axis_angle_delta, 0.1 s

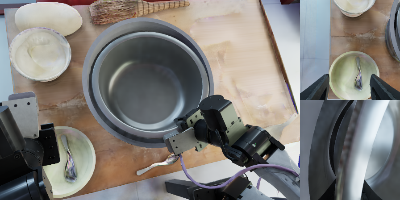R 238 -92 148, 37 28 -89, 83 32 45, 17. L 262 271 283, 47 -1 -88, 0 -100 1, 46. Camera 177 180 854, 19 -27 -94, -20 -95 23

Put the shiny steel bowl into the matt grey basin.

right position: 0.6 0.4 0.5; rotation: 0.70 -0.72 -0.01 1.3; gripper: 3.2
left position: -1.2 0.5 -1.7; rotation: -0.47 0.31 0.83 4.8; gripper: 4.7
